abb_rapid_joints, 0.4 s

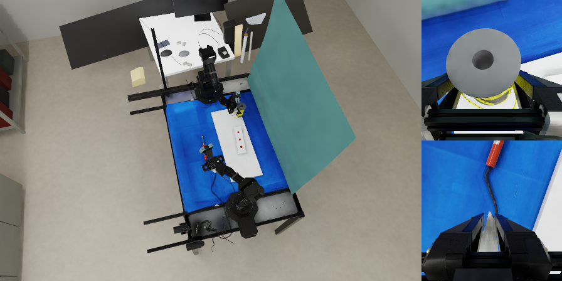R joints 26 -12 41 -8 41 15, -129 -166 114, -7 36 -93, 96 28 4, 14. L joints 8 -10 54 68 47 -115, 180 207 104, 71 -20 -67, -28 -96 0, 55. Camera -306 -850 1864, 11 44 -89, 97 -24 0
T_ROB_R: MoveAbsJ [26.3,-11.9,40.6,-8.3,41.3,14.8], vmax, fine, tool0;
T_ROB_R: g_MoveTo 13.9;
T_ROB_L: MoveAbsJ [8.3,-10.4,53.8,67.8,46.6,-114.9], vmax, fine, tool0;
T_ROB_L: g_MoveTo 55.4;

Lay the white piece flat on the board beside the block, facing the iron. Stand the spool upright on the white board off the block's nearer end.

T_ROB_R: MoveAbsJ [5.6,3.8,23.5,-7.2,44.1,12.5], vmax, fine, tool0;
T_ROB_R: g_MoveTo 0.0;
T_ROB_L: MoveAbsJ [3.1,-6.7,54.6,75.4,41.3,-120.0], vmax, fine, tool0;
T_ROB_L: g_MoveTo 14.7;
